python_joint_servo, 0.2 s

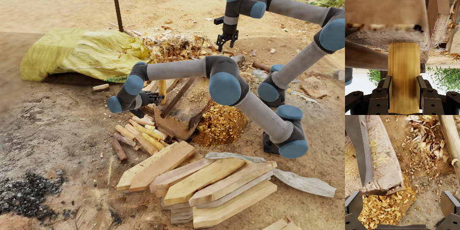R joints -204 -118 115 -89 -90 18, 331 -188 325, 2 -1 -100, -66 -75 -1, 85. L joints -177 -39 51 -44 -141 -26, 637 161 199, -50 -80 -34, 85 -53 0, 26. Camera 345 1185 1012, 16 -73 -67, -98 -21 0
right.servo_j([-3.552, -2.051, 2.014, -1.559, -1.568, 0.306])
right.gripper.move(0.085)
left.servo_j([-3.096, -0.685, 0.889, -0.767, -2.457, -0.451])
left.gripper.move(0.026)

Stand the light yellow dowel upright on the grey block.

left.servo_j([-3.098, -0.681, 0.893, -0.773, -2.454, -0.454])
left.gripper.move(0.000)
